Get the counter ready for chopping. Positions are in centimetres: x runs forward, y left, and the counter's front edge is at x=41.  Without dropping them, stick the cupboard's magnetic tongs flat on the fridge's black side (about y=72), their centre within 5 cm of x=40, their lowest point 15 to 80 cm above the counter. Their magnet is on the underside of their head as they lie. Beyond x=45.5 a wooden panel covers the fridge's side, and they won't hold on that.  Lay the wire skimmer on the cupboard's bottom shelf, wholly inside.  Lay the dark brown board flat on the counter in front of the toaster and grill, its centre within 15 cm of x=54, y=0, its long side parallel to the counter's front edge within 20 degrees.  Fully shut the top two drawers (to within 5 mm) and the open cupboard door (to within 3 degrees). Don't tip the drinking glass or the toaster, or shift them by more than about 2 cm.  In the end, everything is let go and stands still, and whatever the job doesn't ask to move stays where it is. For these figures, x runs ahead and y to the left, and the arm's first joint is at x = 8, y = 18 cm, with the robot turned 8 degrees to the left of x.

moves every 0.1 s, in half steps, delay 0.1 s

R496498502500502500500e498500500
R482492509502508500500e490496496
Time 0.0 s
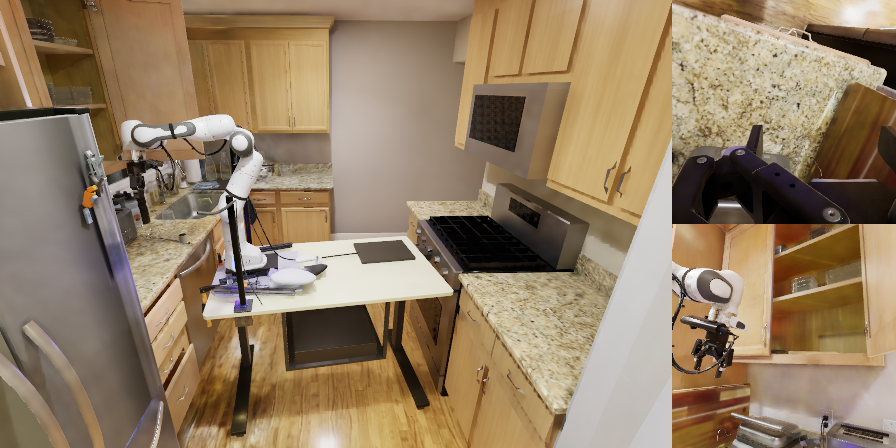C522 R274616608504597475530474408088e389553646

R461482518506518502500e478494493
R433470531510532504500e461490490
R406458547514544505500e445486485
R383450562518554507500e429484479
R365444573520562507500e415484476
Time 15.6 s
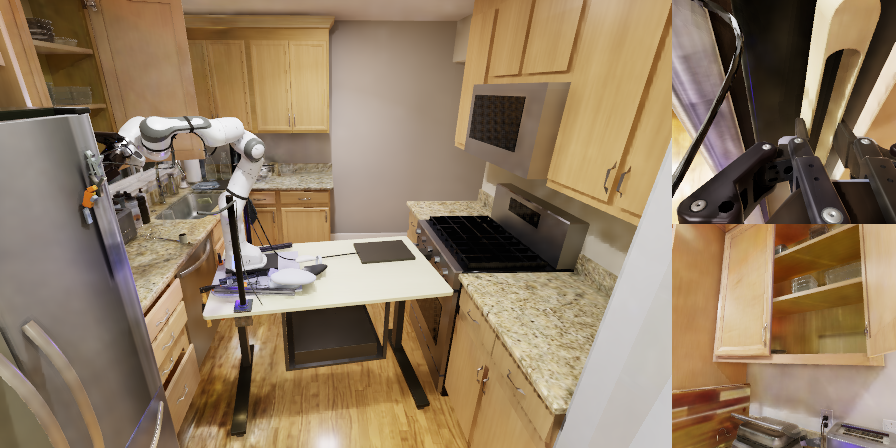C522 R296573506480551416403501524026e396555638

R495496476
R491494472
R489492473
R487492473
R485492473
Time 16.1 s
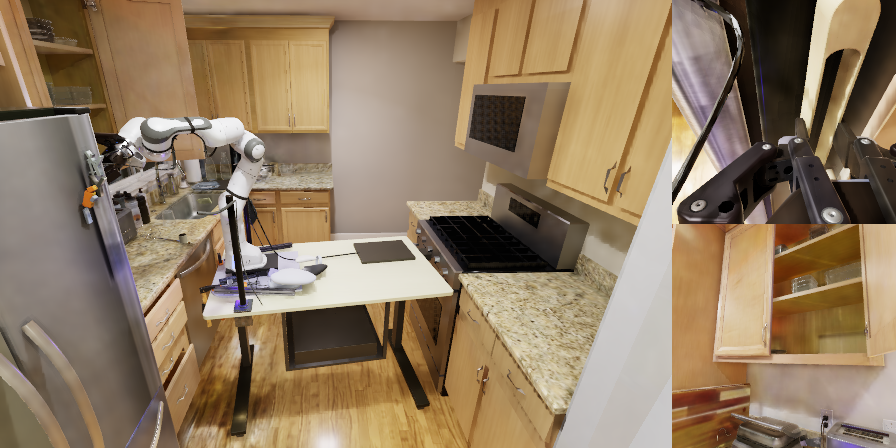C522 R298573504481551416403501523026e396555637

R483490477498502502522
R483490481498502502522
R483490481498502502522
R483492481498502502514
R485492483
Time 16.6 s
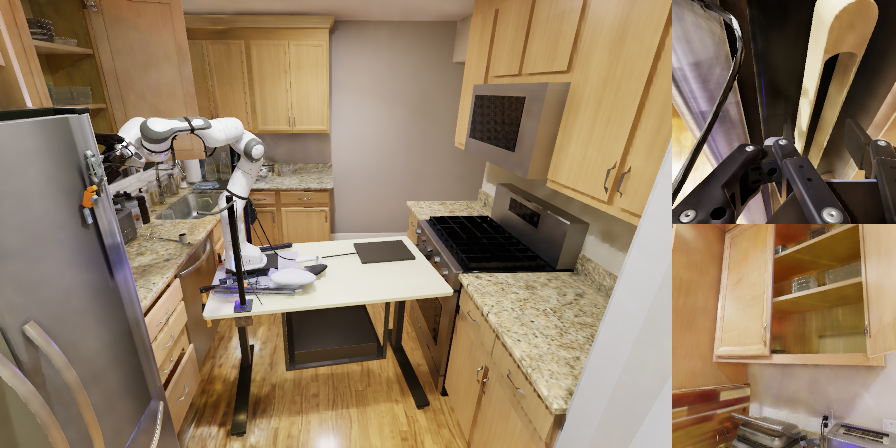C522 R297573503480551416403501523046e395554637

R487494485
R492498490
R494500494
hold
hold
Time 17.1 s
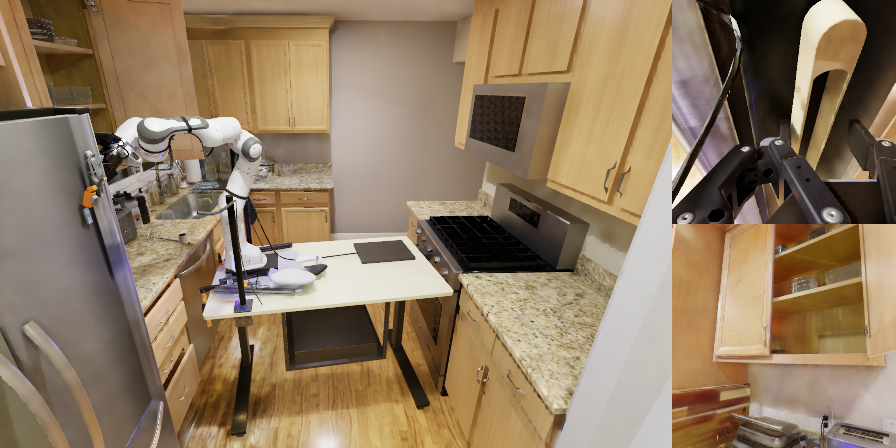C522 R295572501479550416403501524048e393554636

hold
hold
hold
hold
hold
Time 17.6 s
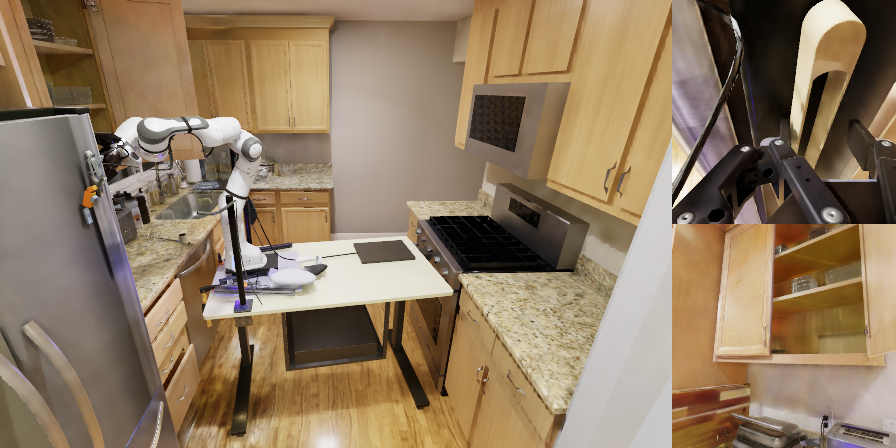C522 R295572501479550416403500524048e393554636

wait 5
R503498516
R502496534
R502498582502496502500
R502502626504492504500
R512530628513478513494
R525556609521466521494
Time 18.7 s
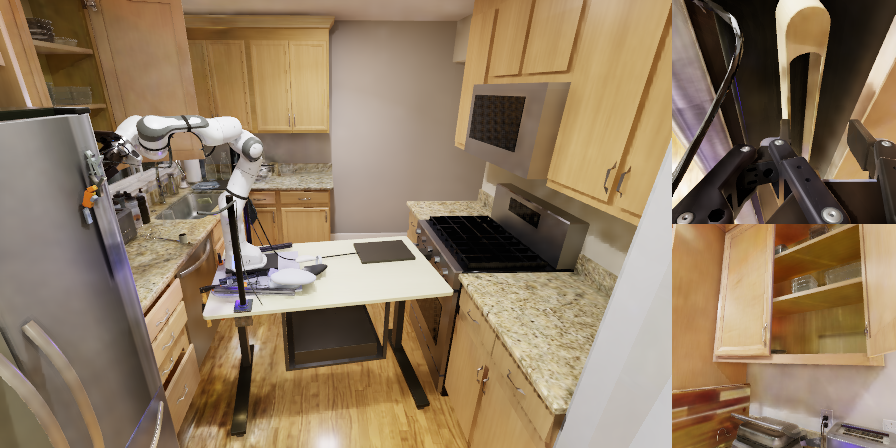C522 R293572509480551417403499523048e394554638

R536580578525456525492
R539592560527452527500
R535594552527450527493
R532592548527448527500
R530590547527448527492
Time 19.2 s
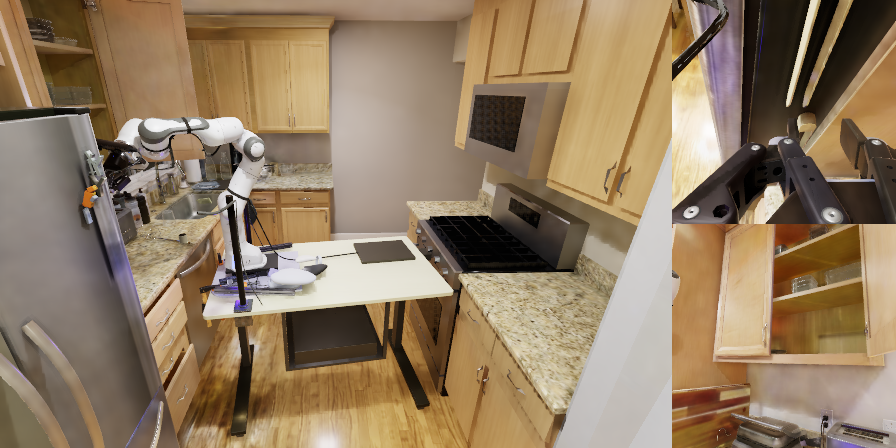C522 R295585520490563423402482498036e396555643

R528588545525446527500
R528588543525446525493
R528588543525446525500
R526588543525446525493
R528588545525446525500
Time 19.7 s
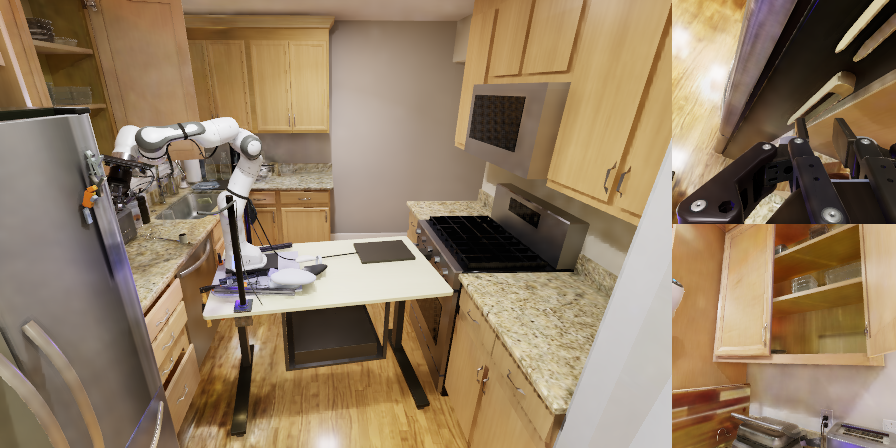C522 R298603526500577436413468462025e392553643

R528586545525446525493
R528586545527446525500
R528586547527448523492
R528588547527448523500
R528588545527448523492
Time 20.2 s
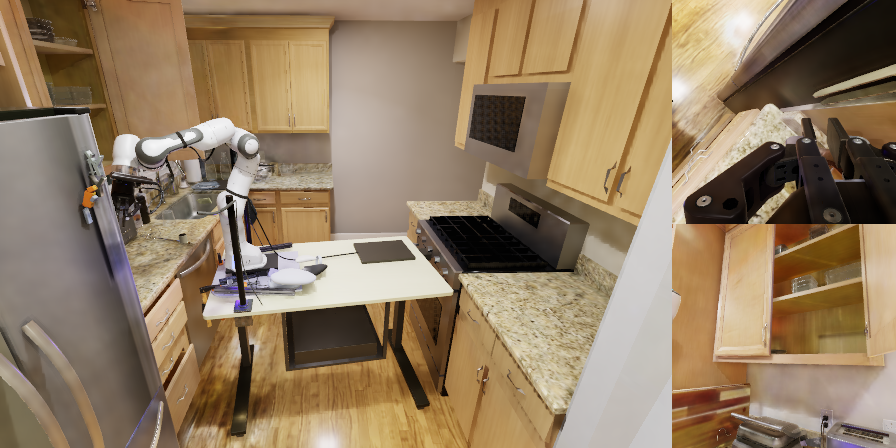C522 R299619532503587452435465433014e389552642

R528590545527446525500
R526590545527446525492
R524590543527448525500
R522596539525448525494
R520602535525448525500
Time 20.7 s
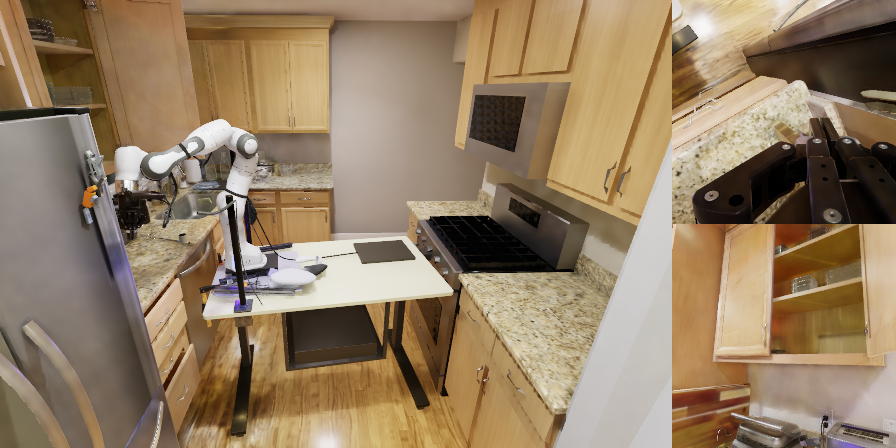C522 R302634537501595468461471413005e387552640

R520612531527448525500
R517620527527448523500
R517630519529446521500
R517636515529446521500
R514644509529446519490
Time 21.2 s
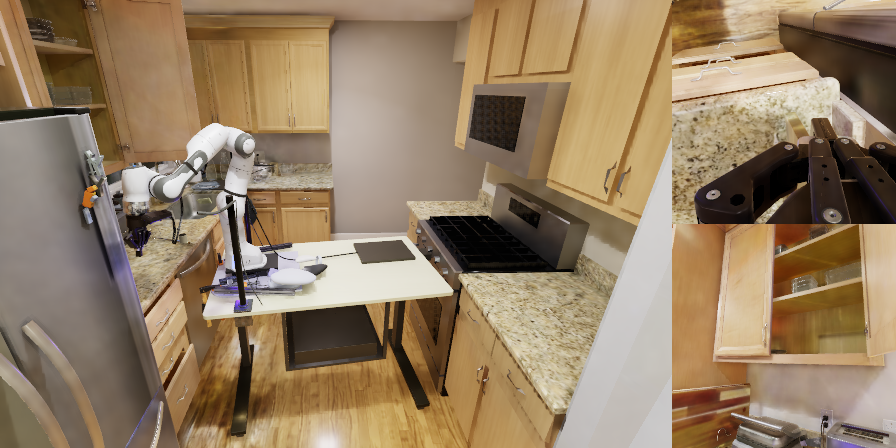C522 R305657538491599486497486401002e381551634

R514650507531448517497
R510654506531448517498
R506654504531452517500
R504658502531452515500
R504658500531454515500
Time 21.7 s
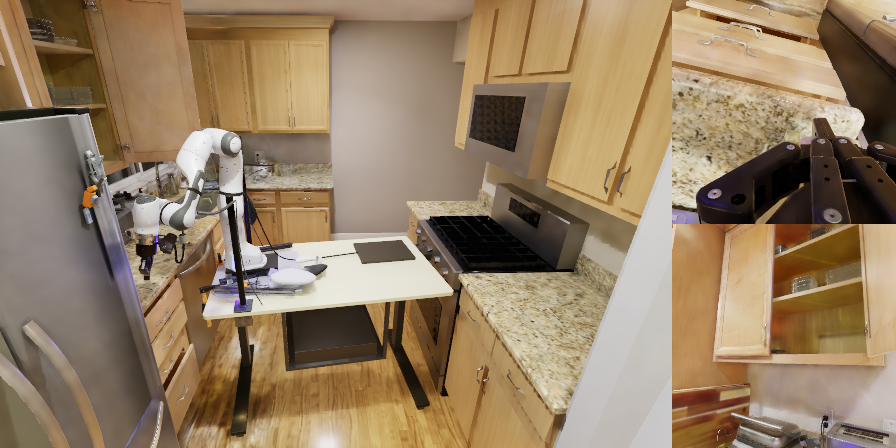C522 R308681537479598499528505404000e366552624

R502664496529458513500
R496670492527460513500
R490678494525468513500
R482682501525474517500
R470682503523482519500
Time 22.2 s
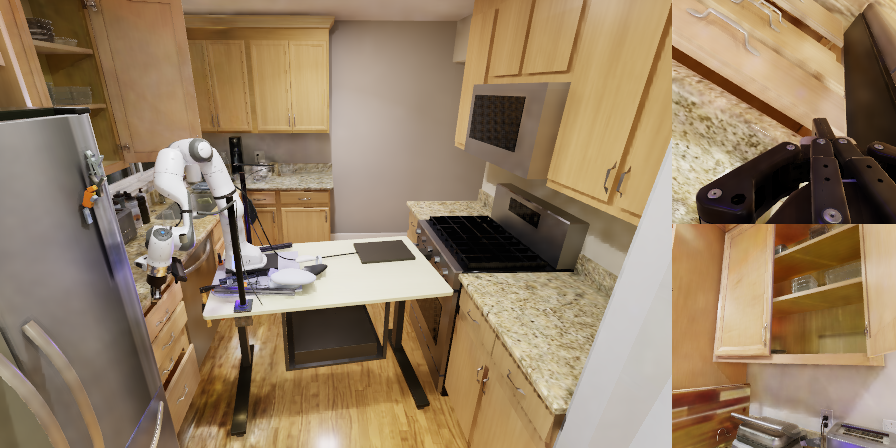C522 R310710534468595505552522418000e339562608

R462680506519488521500
R454676508515492523500
R448672511511496525500
R450650510509496524500
R450632510507498522500
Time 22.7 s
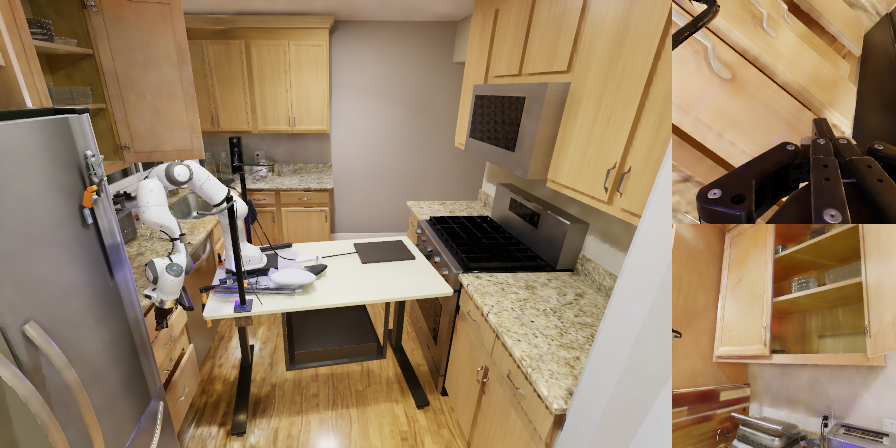C522 R307746534458590508555533423000e322586588

R454592510507498520500
R456560510507498518500
R463526512507498514500
R465502512507498512500
R467490516507496512500
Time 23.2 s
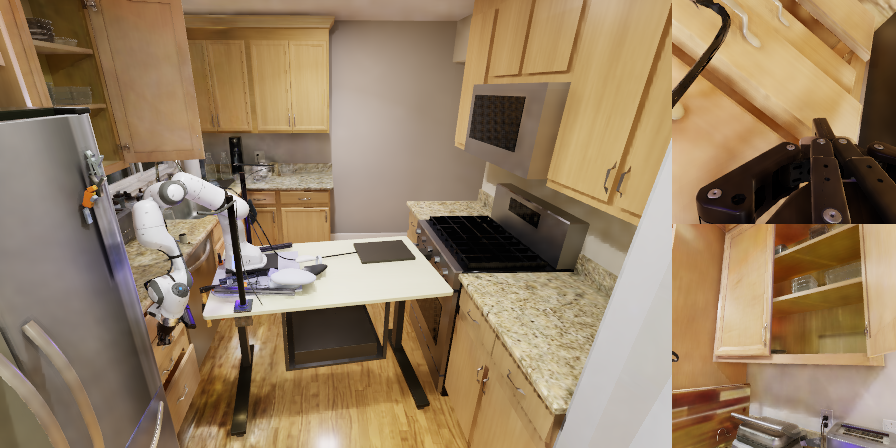C522 R306761533454589508553535423000e319600580

R467484520507496512500
R469484522509496512500
R471486523509496512500
R475486519506496510500
R485484513504496506500
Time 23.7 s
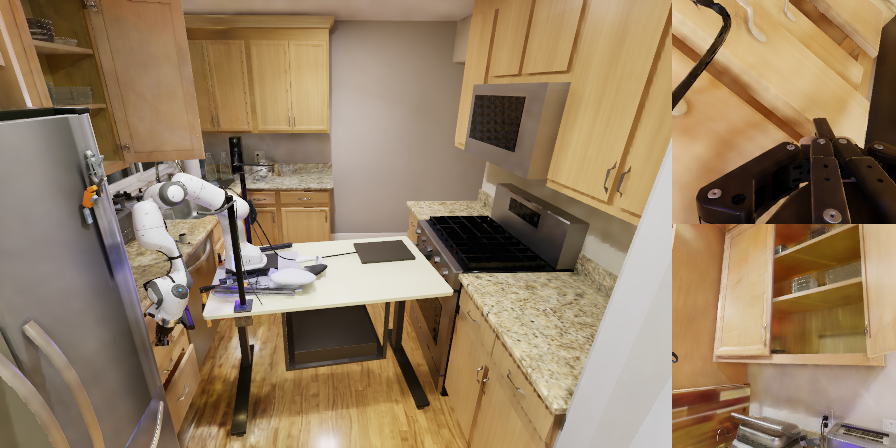C522 R303761534451587510552538424000e319600580

R490484508
R496486506
R500488506
R502494508
R502498506
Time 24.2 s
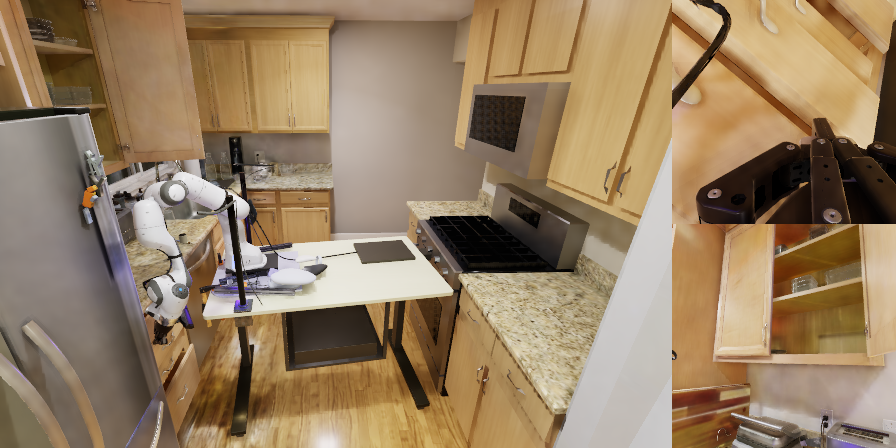C522 R301759534450586510552539425000e320599580

R502502504
hold
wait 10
R482504499500500504500
R466504498500500508500
R450506496501500514500
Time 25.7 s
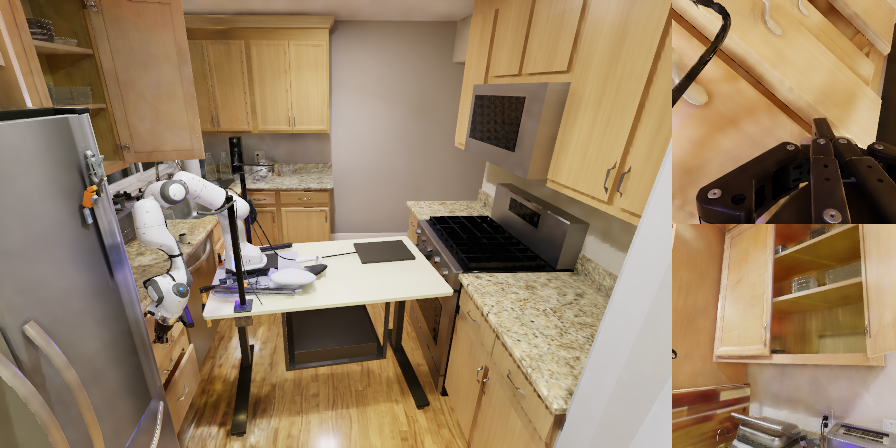C522 R301759535449585510552540425000e320599580

R444508493499498516500
R441510491499496518500
R443514491499498518500
R433512489497498520500
R425512490497500522500
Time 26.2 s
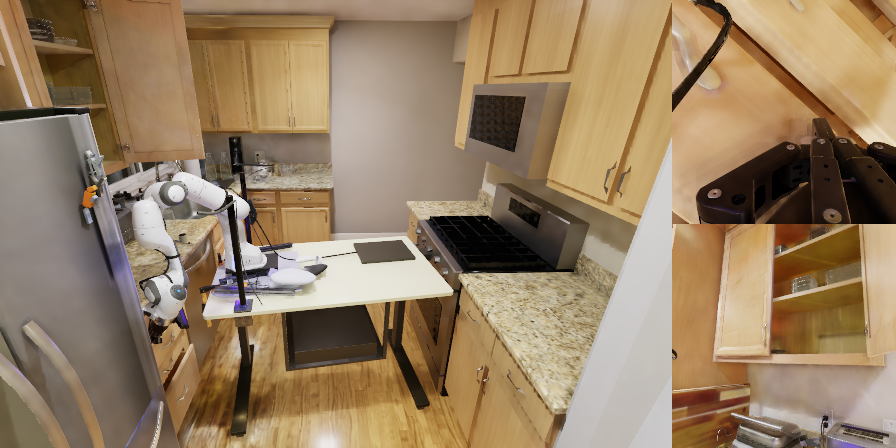C522 R292759535443582510551544426000e320600580

R435510489497500520500
R447508491497500516500
R472510491496502510500
R488512491496502506500
R516518493498502500500
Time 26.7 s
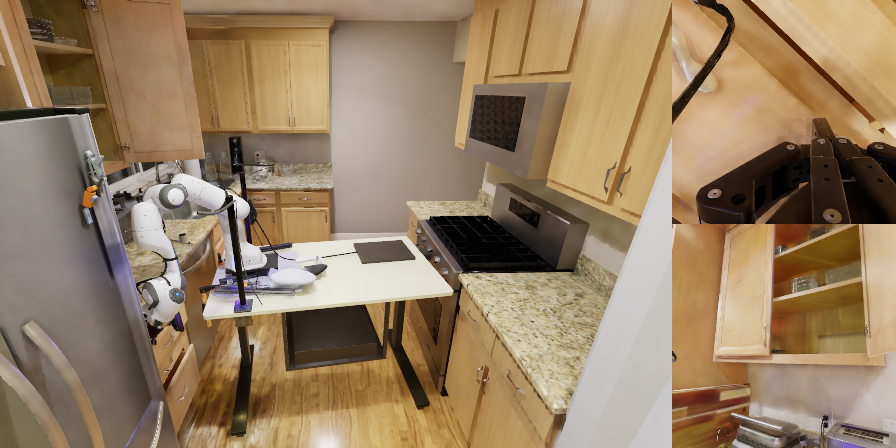C522 R286760535439578509549547426000e320602579

R546526494498504494500
R560528495498504492500
R576546496497504488500
R582558500497506486500
R570556503499508488500
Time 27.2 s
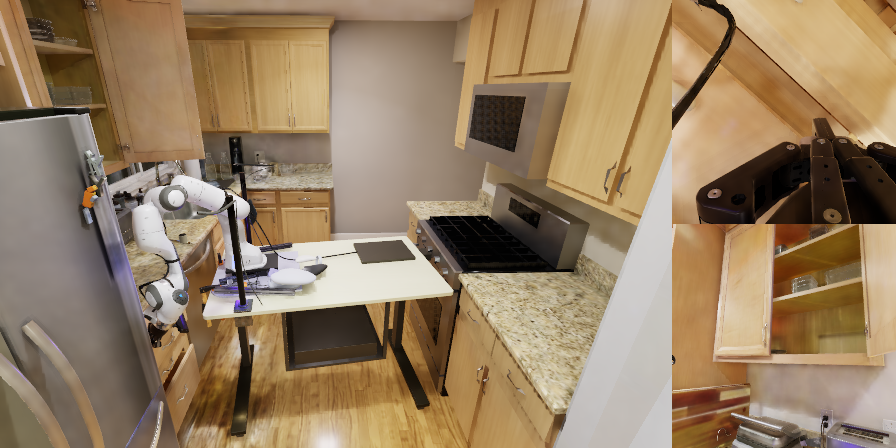C522 R294764535442581508552545427000e320605577

R550572502500508492500
R530588497498506494500
R518590493498506496500
R494586492496504502500
R471578489496502508500
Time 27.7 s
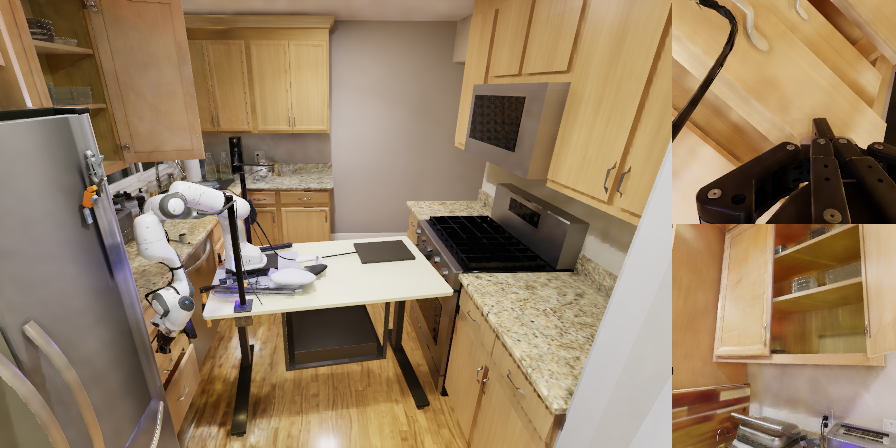C522 R300776536445583511552544426000e320614574

R455554486495502512500
R447536485495500514500
R463520484495500512500
R463512486495500512500
R457506488497500514500
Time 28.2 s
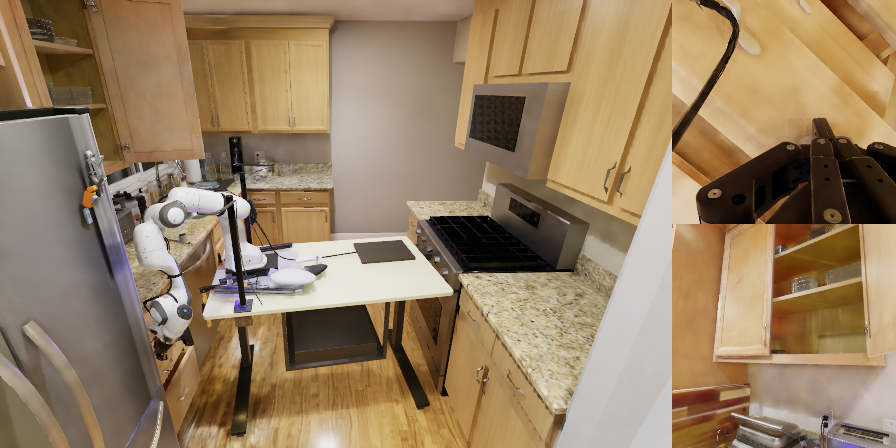C522 R294782536442581510550545426000e319621573

R453506488497500514500
R459504488497500514500
R459504490497498512500
R463504490497498512500
R465504490497498512500
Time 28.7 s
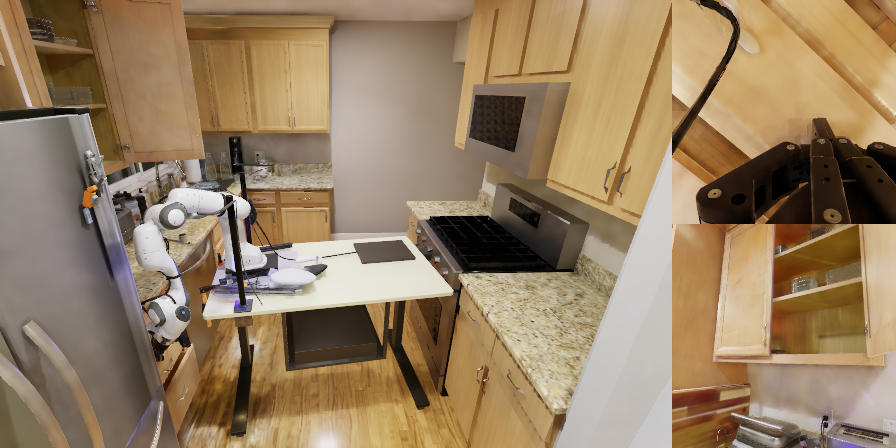C522 R289782536439579510549547426000e319622573

R465504490497500512500
R463504490495500512500
R465504490495500512500
R471504489497500512500
R477504489496500510500
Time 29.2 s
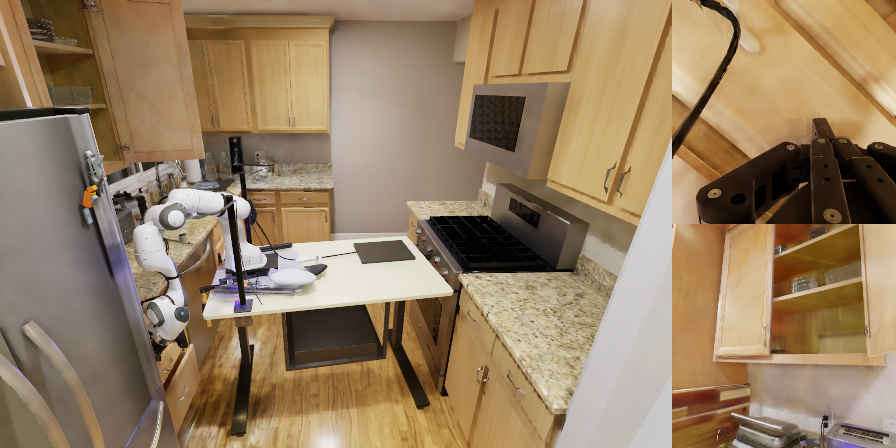C522 R286782535438578509548548426000e319623573

R477502489496500510500
R478502491496500508500
R478502491496500508500
R478502491496500508500
R478500491496500508500
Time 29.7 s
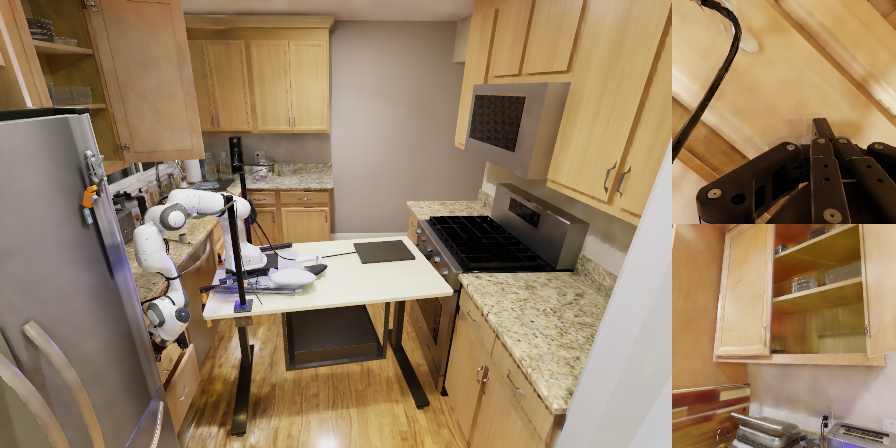C522 R286782535437577509548548426000e319623572

R478500493496500508500
R478500493498500508500
R478500493498500508500
R492494492498500502500
R506486494498502498500
R544466496499504486500
R582446498499504474500
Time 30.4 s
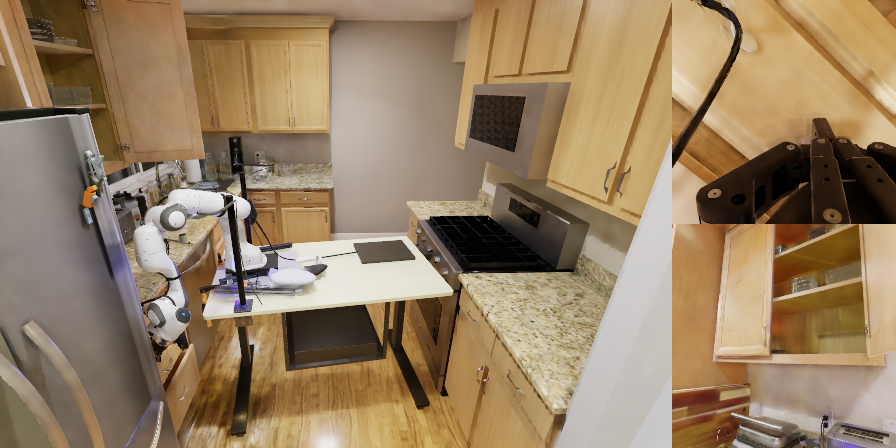C522 R286782535436577509548548426000e320622573

R604408507500506466500
R607376521502506462500
R582344532502506468500
R558326541503504472500
R542318548505504476500
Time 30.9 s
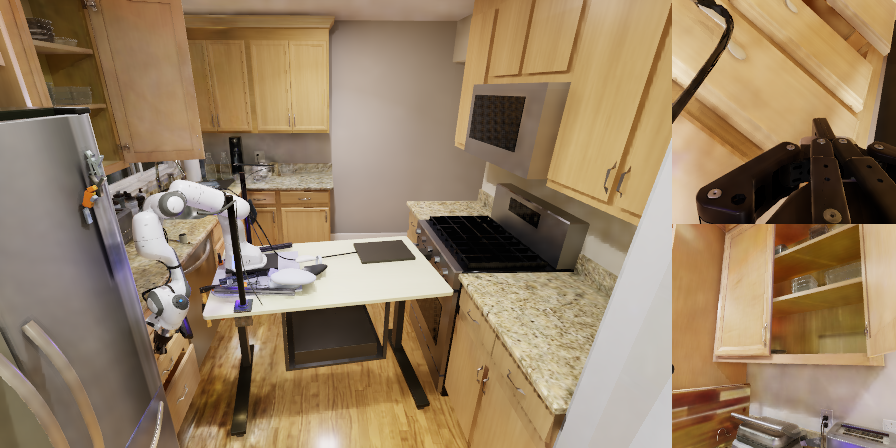C522 R299768532450586509552539424000e319608577

R539318550505502476500
R539318550503502478500
R539320550503502478500
R535324556501504480500
R531326561499504482500
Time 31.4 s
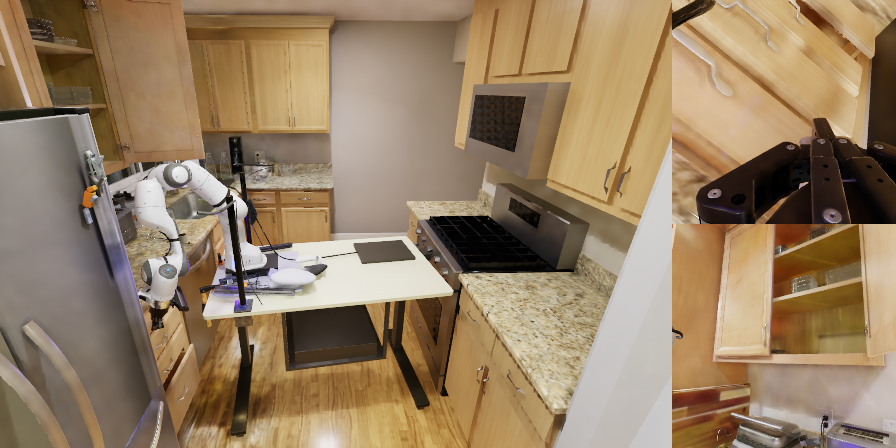C522 R303738536461591512555533423000e323581592

R518334579495510484500
R507342596491516484500
R490360619487524487500
R479376633486530491500
R469394646484534495500
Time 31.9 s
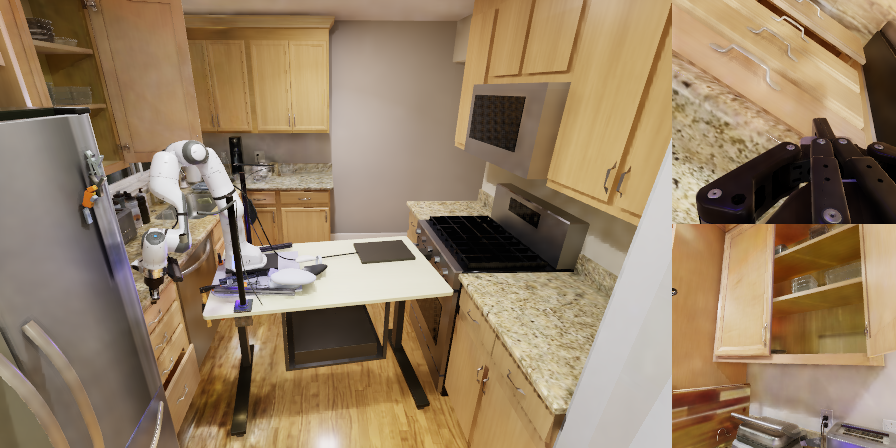C522 R301709550475596511548522415000e340559613

R465406648482538497500
R463412648480538499500
R459416648480538501500
R457422648480538503500
R459430646480536503500
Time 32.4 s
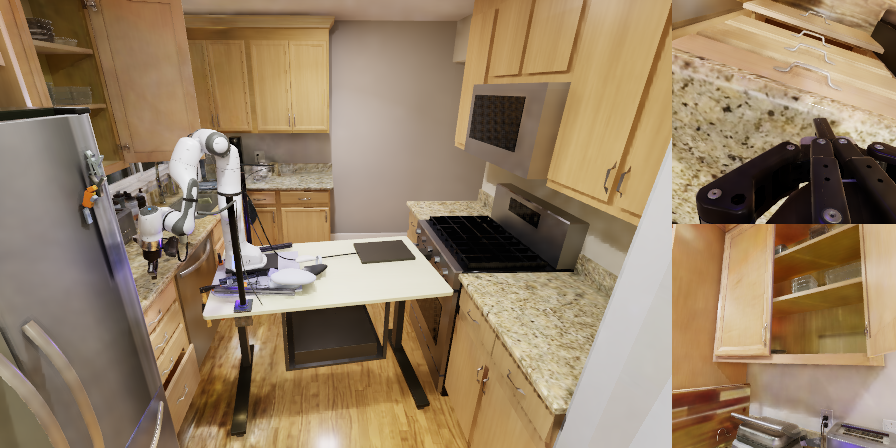C522 R291695576482598507524511404000e362551628

R463442642482532503514
R467452640484530501500
R471466640486526499500
R473476643488524497493
R473490647492522496500
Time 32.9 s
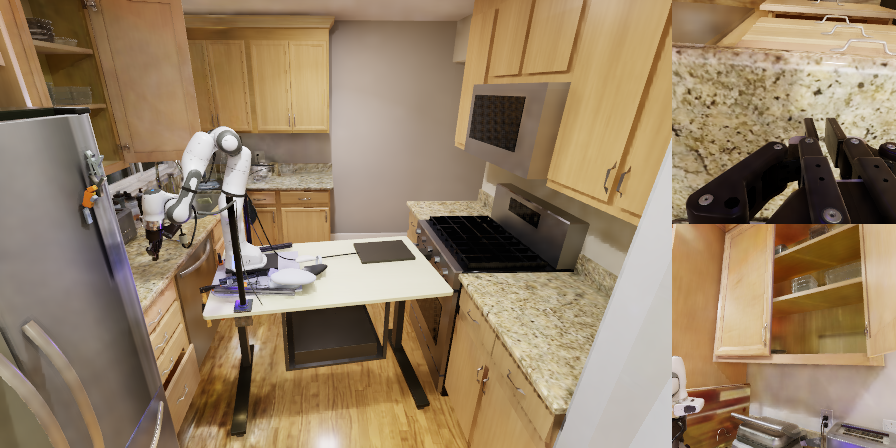C522 R281687603483599501504502400012e374550638

R473500649494520496500
R475508647496516496509
R473514647498514496509
R471520646500512496511
R465524646500510496500
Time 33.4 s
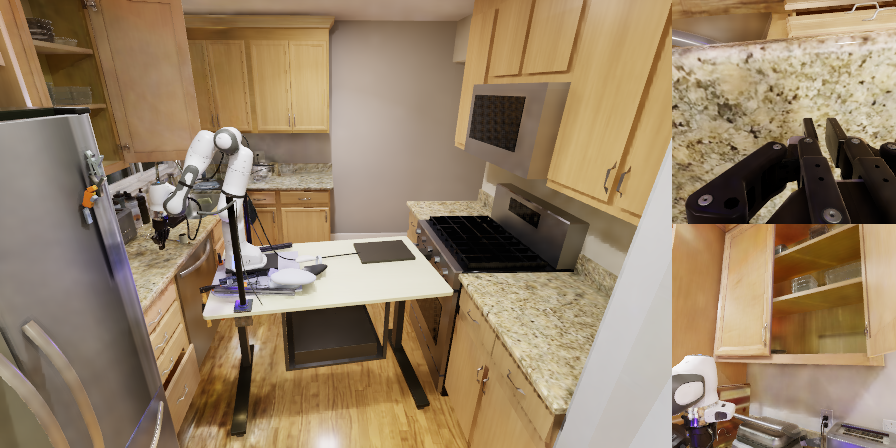C522 R276688629486599500492499400015e374550642

R455526648502510496509
R451528653502510496500
R447530653502510496508
R447532653502510496500
R447532653502512496508
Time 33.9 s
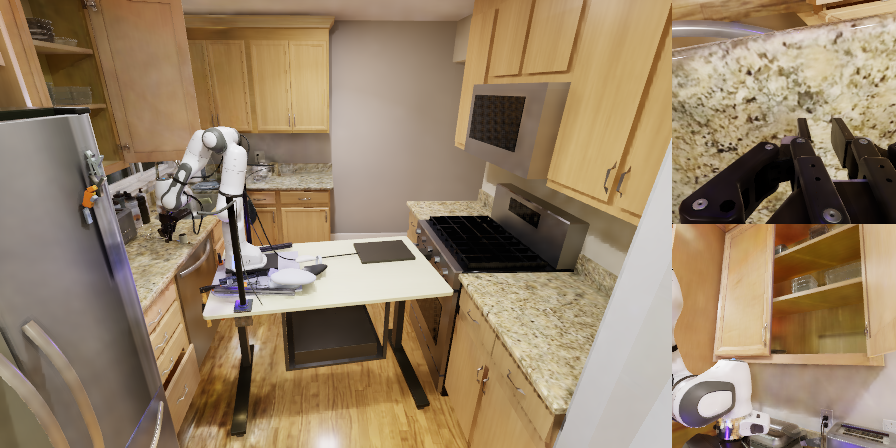C522 R270691660489599500484498401028e363550645

R445532653502512496500
R445534653502512496508
R448534655502510494505
R449534653502510494508
R451534651502510492500
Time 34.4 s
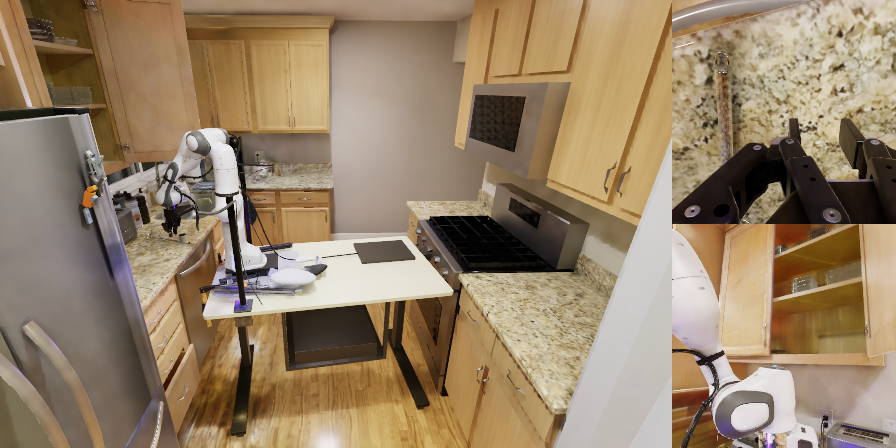C522 R263694685489599501477499403037e348553646

R454532630500510492505
R459530612500508494500
R466526580498506494500
R473522553
R479516525
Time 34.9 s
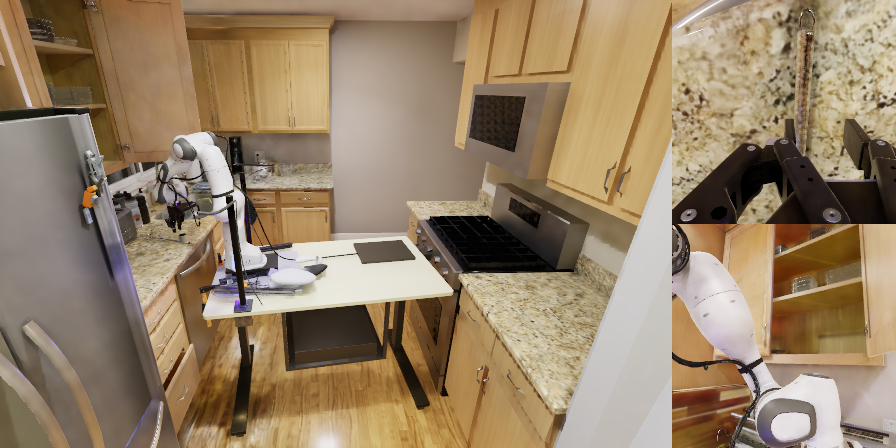C522 R257698709493600504471502404043e332559649

R484512507
R488508499
R490506494
R492504494
R494504494
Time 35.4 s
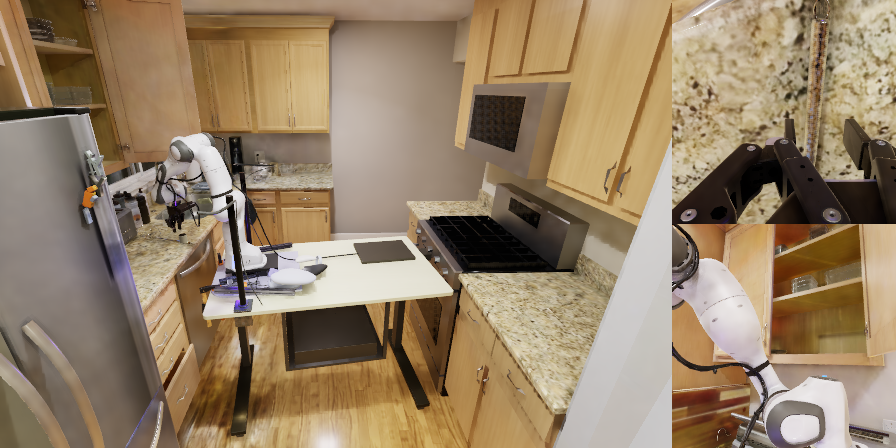C522 R255699710494600503471502404043e329561649

R496504498
R496504500
hold
hold
hold
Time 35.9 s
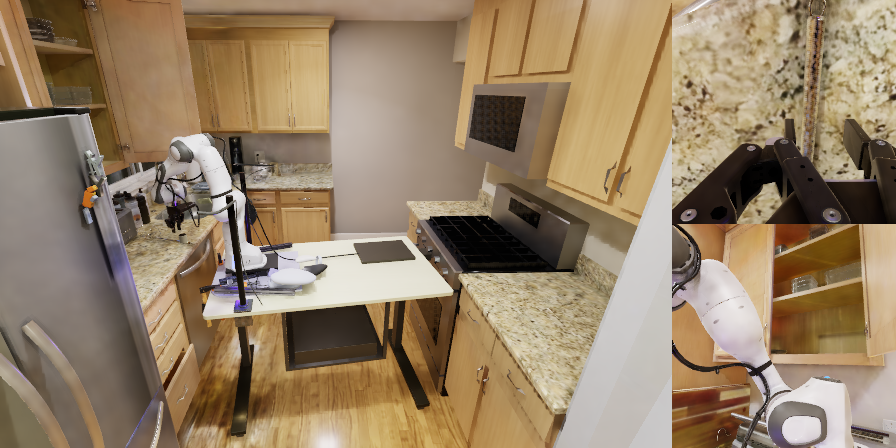C522 R255700710494600502470500404043e328561650

hold
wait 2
R480516505502500508500
R461534512505500516500
R443550523509500524500
R441560529511500523500
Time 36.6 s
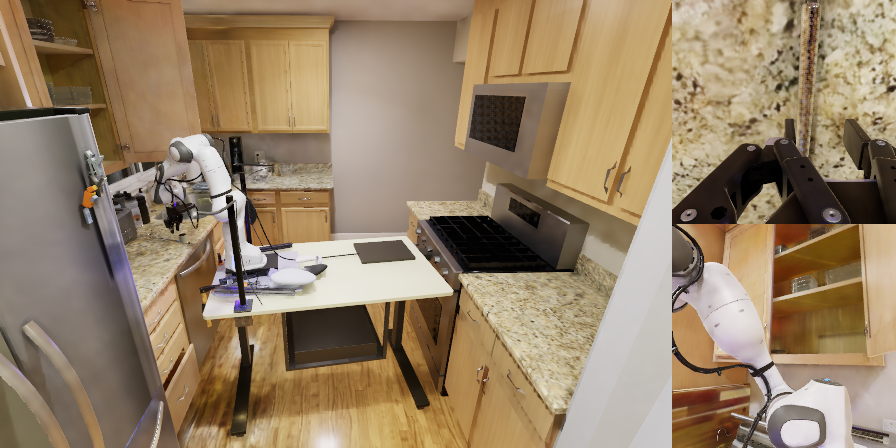C522 R251701710489599501470498405043e326562650

R455552526511500517500
R463546524509498512500
R469538522508498510500
R471532521508500508500
R479526519508500508500
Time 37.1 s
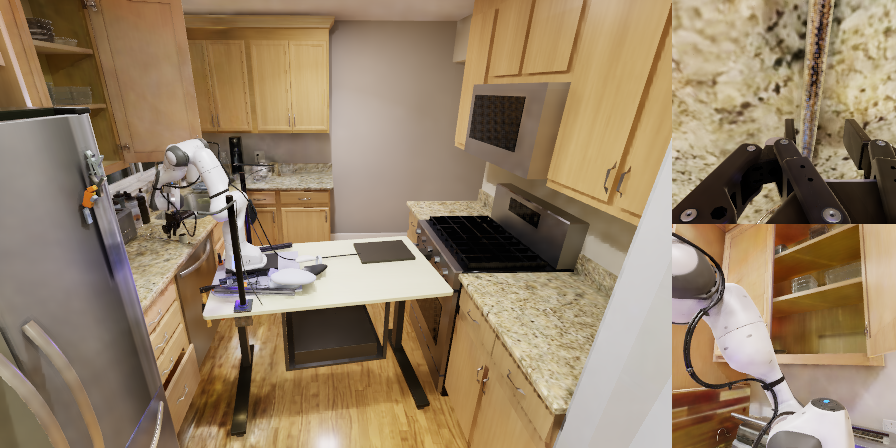C522 R244711712479598504471498404043e319569655

R483522515506500506500
R489520513506500504500
R491518512506500502500
R491518512506500502500
R491518512506500502500
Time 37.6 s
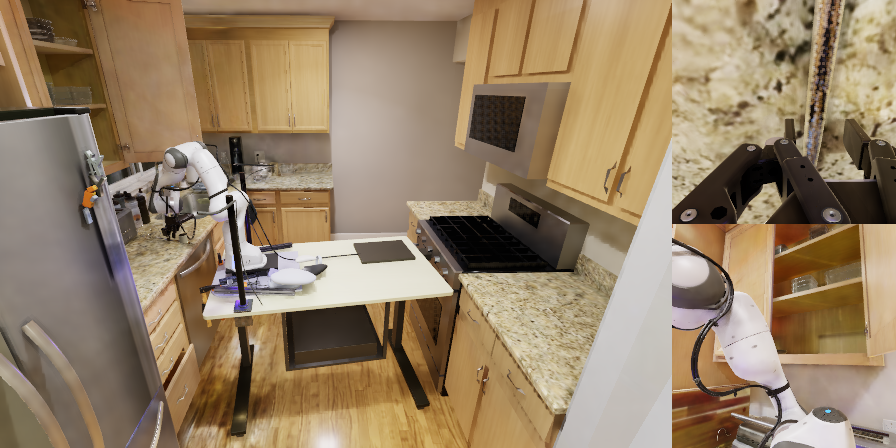C522 R242715713478597504471498404043e316571657

R493518512506500502500
R495514512506500502500
R496508510506500502500
R496502510506500502500
R496498510506500504500
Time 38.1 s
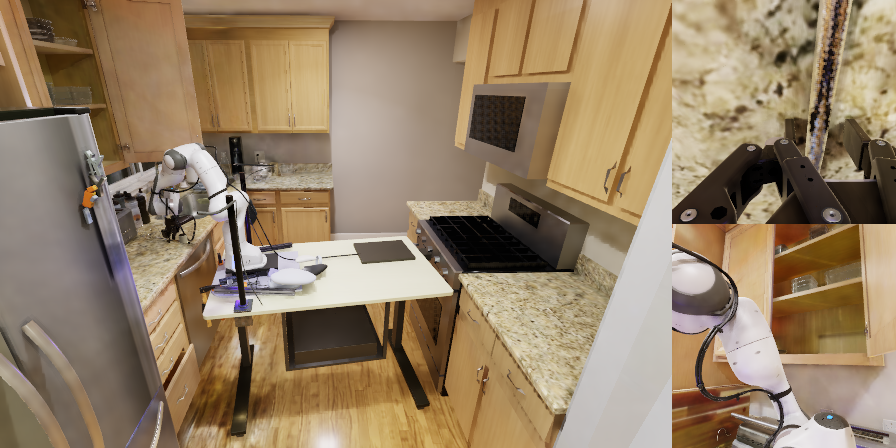C522 R241718713478598504471498404043e314573658

R498498508506500504500
R498498508506500502500
R502500506
R502500504
hold
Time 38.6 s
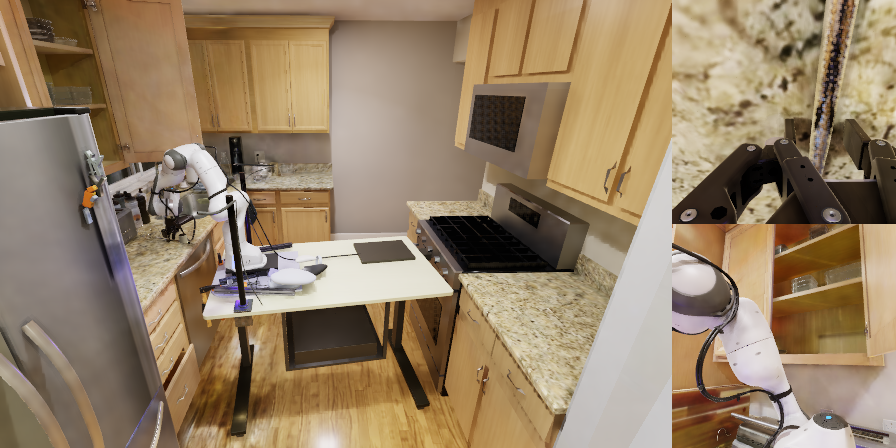C522 R240718715477597506471499404043e314574658

hold
R504500498
R504500496
R504500496
R502500498
hold
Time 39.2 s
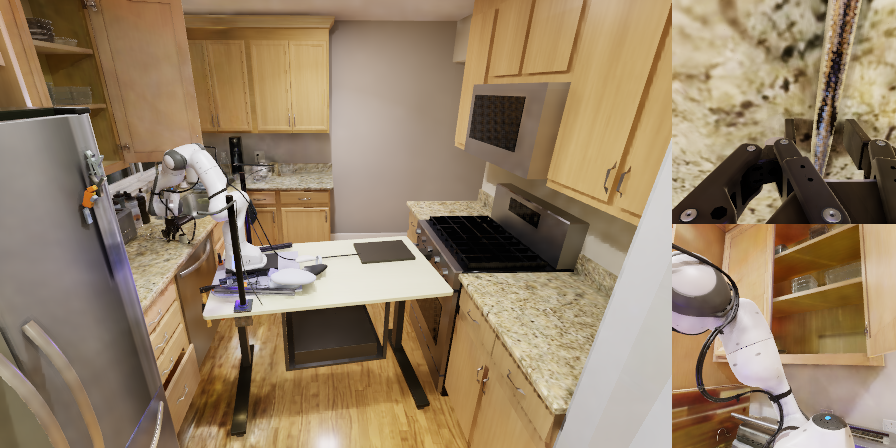C522 R240718714477597507471500404043e314574658

hold
hold
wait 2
R502498500500500500460
R502498498500500500460
R502498498500502500460
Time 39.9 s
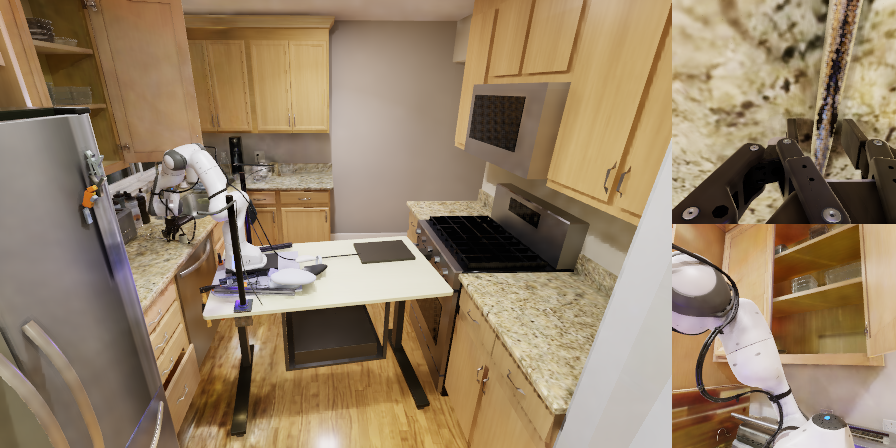C522 R241718715477597507471500404034e314574658

R500498498500502500471
R500498500500502500482
R500498500500502500484
R500498500500502500484
R500498500500500500484
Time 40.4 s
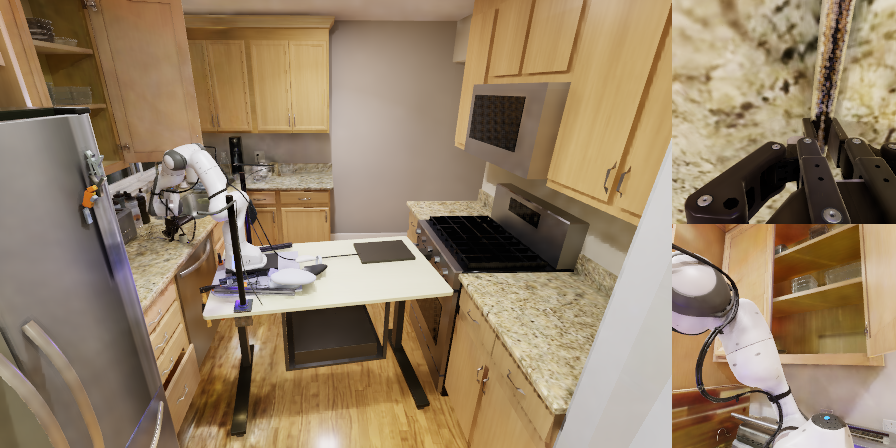C522 R241718715477597507471500404016e314574658

hold
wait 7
R500486498
R502474496
R504442492
R505414484
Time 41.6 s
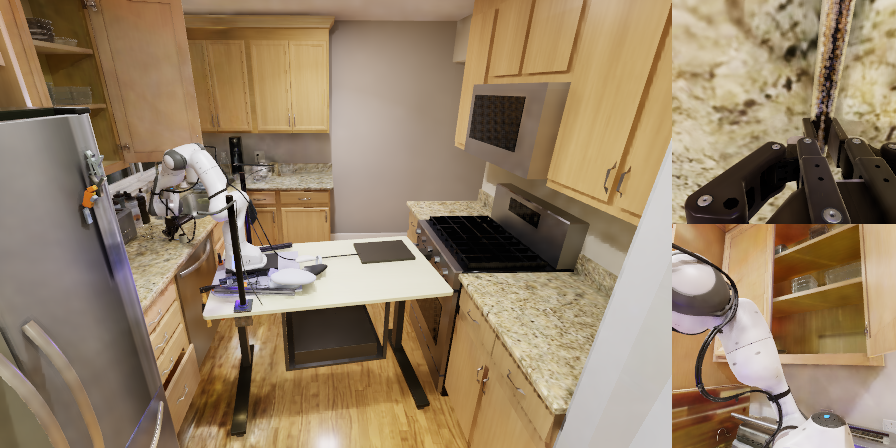C522 R241716715478597509471502404016e316572656

R511386469494502502490
R514370457492504502490
R519362437488508503490
R522360419484512503490
R525360403482514505490
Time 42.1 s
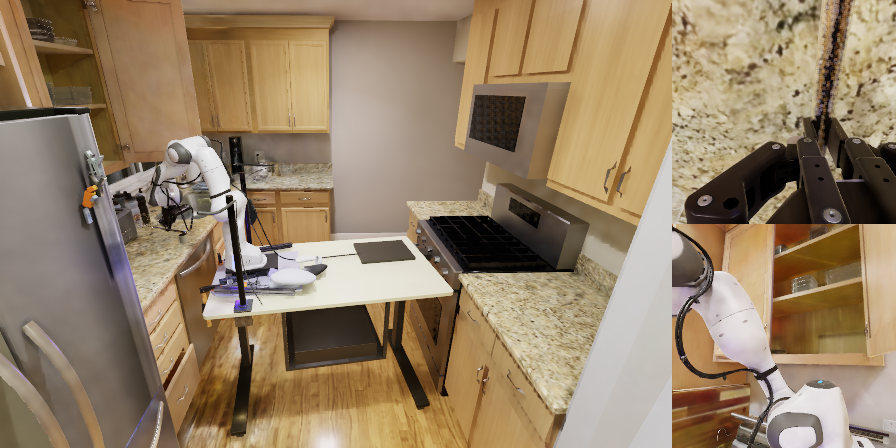C522 R240697712477597509469501405016e326563651

R527362395482516507490
R527362393482518507490
R529362392480518507490
R527360397480520507490
R525358401480520507490
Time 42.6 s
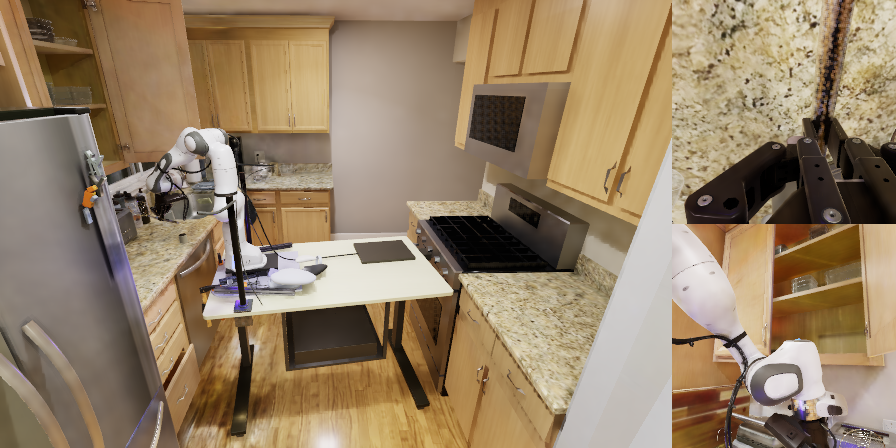C522 R242673695474596503459492409016e350552646

R521354405482518507490
R518352409482518507490
R512350419484518509490
R508348427484518509490
R501344440484518509490
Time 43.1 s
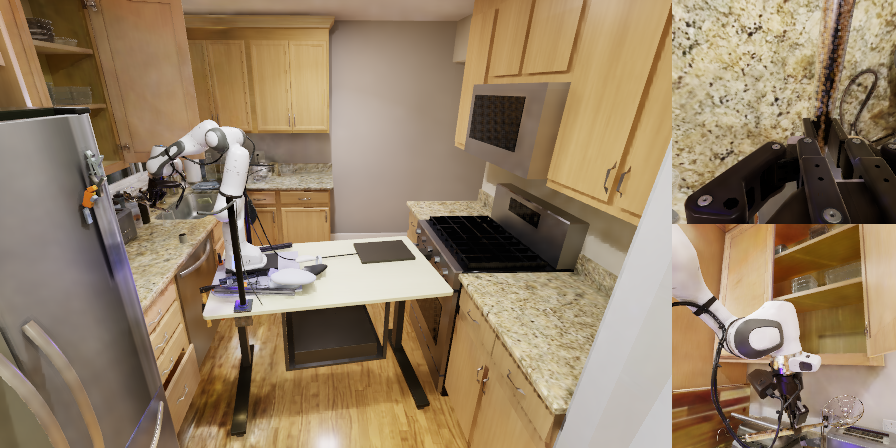C522 R244647678468595496449479417016e373550645

R493340448484518509490
R486336457484518509490
R480336461483518511490
R476336461481518511490
R472336459479516511490
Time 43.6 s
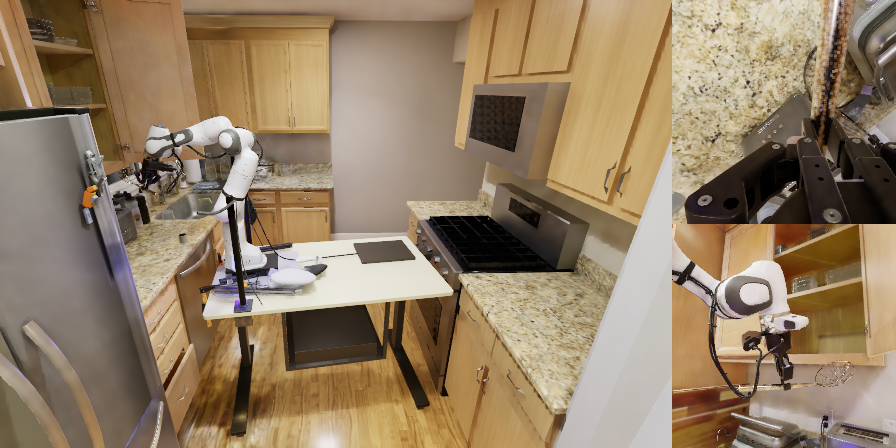C522 R244618669460591493441468426016e386552643

R468336456479514511490
R466336452479514511490
R446344453479516511490
R426352452477518511490
R386394462480518509490
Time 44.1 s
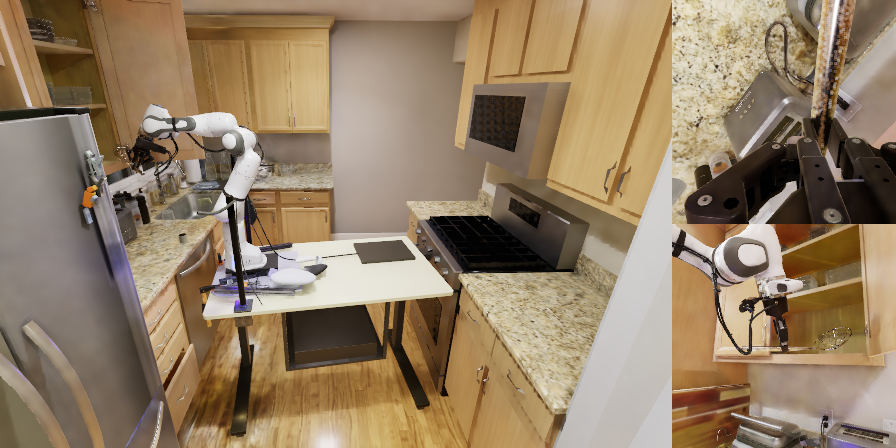C522 R239589664450586490436455437016e387552643

R352434471482518507490
R323476483486518505490
R303498490488518505490
R297508494490518504490
R297508494490518506490
